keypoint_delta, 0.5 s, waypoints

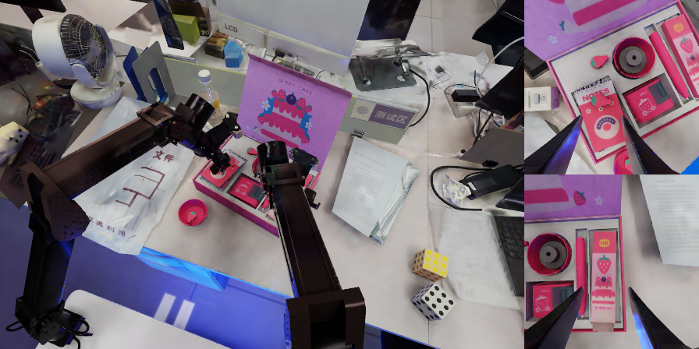R 75 638 337, 26 88 39, 83 0 -56, 59. L -115 638 450, 39 89 23, 51 1 -86, 52. Camera 756, 0 85 52, 100 0 0

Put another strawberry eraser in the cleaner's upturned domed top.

R500500500504500497496500502 L505499508507497489511498501
